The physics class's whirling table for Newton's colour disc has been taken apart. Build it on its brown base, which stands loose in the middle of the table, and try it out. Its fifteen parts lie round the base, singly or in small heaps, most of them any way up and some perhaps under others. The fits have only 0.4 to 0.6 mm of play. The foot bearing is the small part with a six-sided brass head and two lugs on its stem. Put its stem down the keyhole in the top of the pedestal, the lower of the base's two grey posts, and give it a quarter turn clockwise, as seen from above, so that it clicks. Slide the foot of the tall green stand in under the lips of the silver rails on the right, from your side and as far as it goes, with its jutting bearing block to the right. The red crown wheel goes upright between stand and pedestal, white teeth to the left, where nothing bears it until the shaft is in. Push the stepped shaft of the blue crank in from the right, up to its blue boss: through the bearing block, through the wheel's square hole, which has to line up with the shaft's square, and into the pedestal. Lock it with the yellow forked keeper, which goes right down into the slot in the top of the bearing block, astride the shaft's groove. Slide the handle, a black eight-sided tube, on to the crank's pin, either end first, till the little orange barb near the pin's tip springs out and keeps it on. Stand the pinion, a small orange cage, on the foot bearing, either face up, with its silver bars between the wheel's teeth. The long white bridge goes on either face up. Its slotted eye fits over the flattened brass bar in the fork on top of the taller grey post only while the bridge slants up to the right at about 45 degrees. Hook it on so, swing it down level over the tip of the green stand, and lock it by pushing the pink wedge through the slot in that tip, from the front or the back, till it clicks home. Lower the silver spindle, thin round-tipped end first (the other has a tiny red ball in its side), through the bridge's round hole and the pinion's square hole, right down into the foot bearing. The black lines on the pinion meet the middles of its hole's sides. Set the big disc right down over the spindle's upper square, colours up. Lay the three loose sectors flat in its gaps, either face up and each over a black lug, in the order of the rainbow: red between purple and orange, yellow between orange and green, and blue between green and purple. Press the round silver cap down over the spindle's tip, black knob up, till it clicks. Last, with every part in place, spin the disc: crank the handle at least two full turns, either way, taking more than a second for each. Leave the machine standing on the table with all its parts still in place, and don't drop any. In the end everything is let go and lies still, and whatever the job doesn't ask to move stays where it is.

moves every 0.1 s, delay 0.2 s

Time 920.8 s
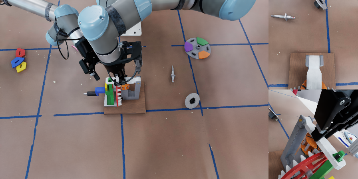C564 R477666342554550432450455426086 L496655334524597501503500400026

hold
hold
hold
hold
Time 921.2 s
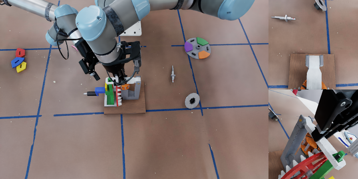C564 R477666342554550432450455426086 L496655334525597501503500400026

L500500500500500500514
L500500500500500500511
L500500500500500500511
L500500500500500500511
L500499500500500500506
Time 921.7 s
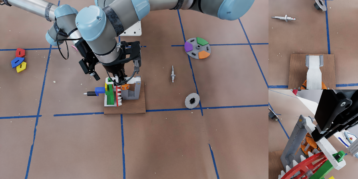C564 R477666342554550432450455426086 L496655334525597501504500400030

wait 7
L498485500
L496470500
L496451500500500500540
L496435499500500500540
